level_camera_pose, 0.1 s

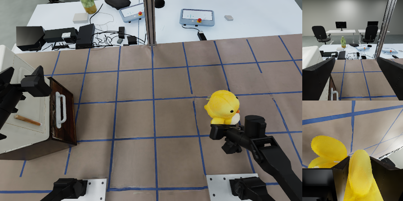R 274 674 169, -38 73 57, -90 -42 -7, 32. L -397 326 260, -2 18 98, 100 1 2, 86. Camera 808, -5 91 42, 100 5 0
R569669292462573557410458493032 L401581315498518598600501502086

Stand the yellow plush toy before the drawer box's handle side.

R563668293461572557410457493000
